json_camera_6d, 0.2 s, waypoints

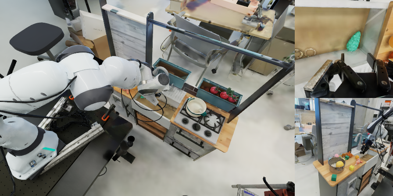R 17 -41 1097, -20 18 96, -80 -60 -6, 58. Camera 926, 0 -53 -85
{"arm": {"position": [0.017, -0.041, 1.097], "rotation": [-0.569, 0.779, -0.265, -0.797, -0.601, -0.056], "gripper": 0.058}}

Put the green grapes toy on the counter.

{"arm": {"position": [0.013, -0.045, 1.099], "rotation": [-0.562, 0.781, -0.273, -0.801, -0.596, -0.058], "gripper": 0.058}}
